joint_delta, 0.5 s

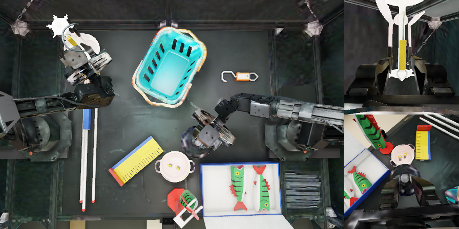R joints -17 -1 39 58 50 -105, -25 -100 126, -56 44 -70, 65 76 -3, 25. L joints 20 8 41 69 85 -139, 278 304 157, 79 54 -31, -57 82 -1, 29. Camera -1 3 888, 9 -1 -100, 0 -100 1

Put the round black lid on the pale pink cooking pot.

R626570403486432596484 L500500500500500500501
